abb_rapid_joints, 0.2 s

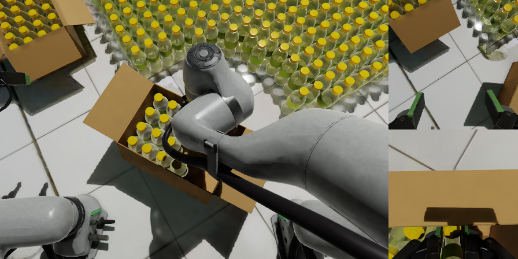R joints -9 -9 56 -140 13 134 65, 315 -44 171, -4 1 -100, -44 -90 1, 30. L joints 6 -62 7 -161 1 125 10, 343 445 370, 44 -2 -90, 3 -100 4, 90. Camera 57 -47 925, 28 3 -96, 2 -100 -3
T_ROB_R: MoveAbsJ [-9.3,-9.3,55.8,-140.5,13.2,133.7,65.0], vmax, fine, tool0;
T_ROB_R: g_MoveTo 29.8;
T_ROB_L: MoveAbsJ [5.7,-61.7,7.2,-161.1,0.7,125.2,9.9], vmax, fine, tool0;
T_ROB_L: g_MoveTo 90.3;

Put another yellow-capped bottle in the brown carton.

T_ROB_R: MoveAbsJ [-9.5,-9.6,56.7,-141.4,11.7,135.2,67.1], vmax, fine, tool0;
T_ROB_R: g_MoveTo 4.5;
